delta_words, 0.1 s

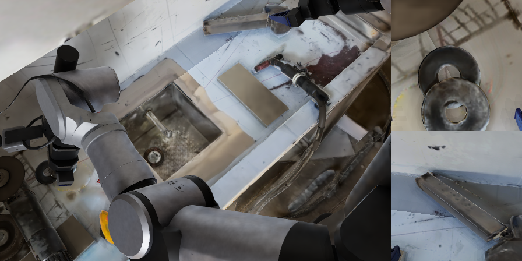R 212 582 617, -61 60 52, 65 0 76, 103. L -316 719 270, -47 87 -12, -24 0 97, 103. Camera 756, 0 90 44, 100 0 0

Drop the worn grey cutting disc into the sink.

L left 2 up 1 away 2 ccw 1 tipleft 1
